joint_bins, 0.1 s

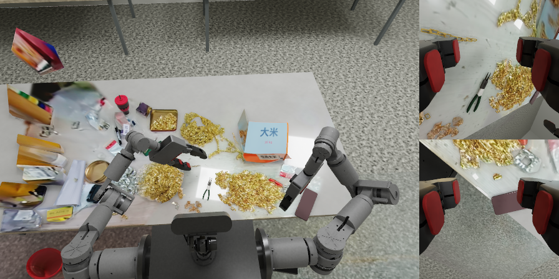R joints -20 37 57 -112 93 133 13, 300 -444 149, -1 -2 -100, 65 -76 1, 106. L joints -142 -93 128 -67 -53 80 -56, 582 30 77, 13 -61 -78, 16 -77 62, 106. Camera -147 -10 1380, 56 -3 -83, -6 -100 0

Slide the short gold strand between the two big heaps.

128 128 128 128 128 128 128 255 129 128 128 126 128 128 127 255
